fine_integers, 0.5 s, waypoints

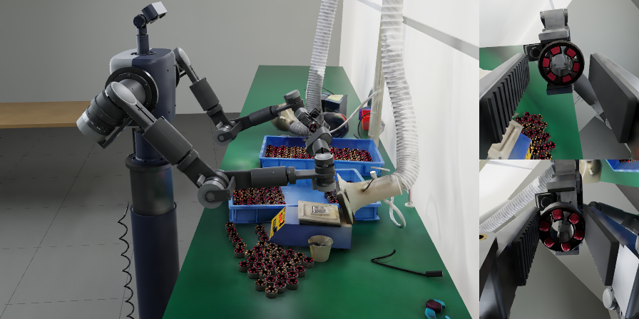R 603 -17 348, -5 100 -2, -70 -5 -71, 32. L 598 9 347, 13 -99 10, -78 -4 63, 45. Camera 522 -1776 869, -10 93 -34, 99 10 0
60271,-1687,34842,-15200,5809,6412,3238,59846,858,34714,14155,-5693,8211,4512

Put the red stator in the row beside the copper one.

60344,-1719,34790,-15188,5826,6409,2709,59838,716,34716,14132,-5769,8261,2571
